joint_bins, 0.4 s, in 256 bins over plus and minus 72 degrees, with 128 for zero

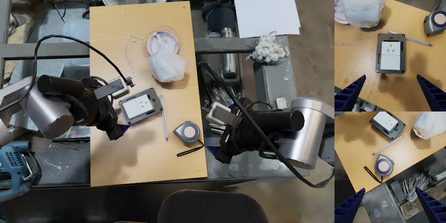R joints -58 -61 22 -131 -89 89 -83, 322 -82 115, 20 49 -85, 93 -37 0, 103. L joints 68 124 76 -122 112 44 106, 370 182 86, 26 -44 -86, -86 -51 -1, 103. Camera 136 37 928, 27 2 -96, 6 -100 0

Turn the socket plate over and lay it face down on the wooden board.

128 128 128 128 128 128 128 255 128 136 129 134 131 130 130 255
